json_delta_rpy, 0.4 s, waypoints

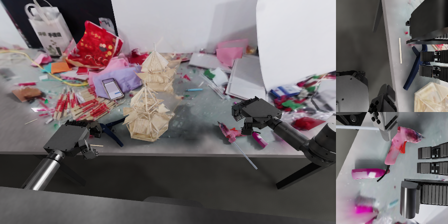R 513 -289 89, 1 0 -100, -100 5 -1, 56, tips -59 -59 141, -74 -124 141, -50 -142 139, -6 -90 64. L 348 343 97, -1 -24 -97, 92 39 -10, 68, tips -58 73 135, -70 148 128, -49 176 130, -11 105 32. Base. Head 5 50. Camera 61 6 679, 64 7 -76, 9 -100 -1

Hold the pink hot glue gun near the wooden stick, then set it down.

{"right": {"position": {"x": 2.5, "y": -0.5, "z": -17.7}, "rotation": {"roll": -0.5, "pitch": -0.2, "yaw": -0.7}, "grip": 0.46, "ring": {"ring_x": 0.0, "ring_y": 0.0, "ring_z": -0.1}}, "left": {"position": {"x": -0.4, "y": 0.9, "z": -22.9}, "rotation": {"roll": 0.0, "pitch": -0.2, "yaw": 1.6}, "grip": 0.54, "thumb": {"thumb_x": 0.3, "thumb_y": -0.6, "thumb_z": 0.3}, "index": {"index_x": 0.2, "index_y": -0.5, "index_z": -0.1}, "middle": {"middle_x": 0.3, "middle_y": -0.5, "middle_z": 0.0}, "ring": {"ring_x": 0.0, "ring_y": 0.0, "ring_z": 0.1}}, "base": {"forward": -0.2, "left": -0.2, "turn_left": 0.0}}
